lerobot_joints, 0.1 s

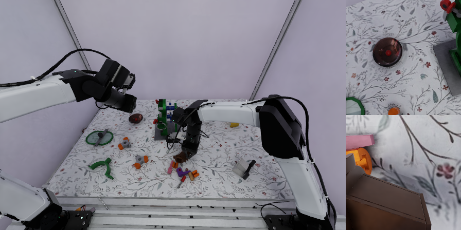R joints 49 130 105 -68 -8 -21, 257 -59 51, -17 6 -98, 93 -33 -18, 29. L joints -36 89 83 -46 -21 -12, 372 212 257, 67 -3 -74, -22 -96 -16, 55. Camera -74 2 598, 74 3 -67, 2 -100 -2
{"right_j1.pos": 49.5, "right_j2.pos": 129.9, "right_j3.pos": 105.3, "right_j4.pos": -67.7, "right_j5.pos": -8.3, "right_j6.pos": -20.9, "right_grip.pos": 31, "left_j1.pos": -35.9, "left_j2.pos": 89.4, "left_j3.pos": 83.1, "left_j4.pos": -45.6, "left_j5.pos": -21.4, "left_j6.pos": -11.5, "left_grip.pos": 59}

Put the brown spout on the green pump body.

{"right_j1.pos": 51.5, "right_j2.pos": 123.3, "right_j3.pos": 104.0, "right_j4.pos": -63.8, "right_j5.pos": -9.5, "right_j6.pos": -31.8, "right_grip.pos": 0, "left_j1.pos": -35.3, "left_j2.pos": 85.9, "left_j3.pos": 78.0, "left_j4.pos": -44.8, "left_j5.pos": -15.9, "left_j6.pos": 4.4, "left_grip.pos": 59}
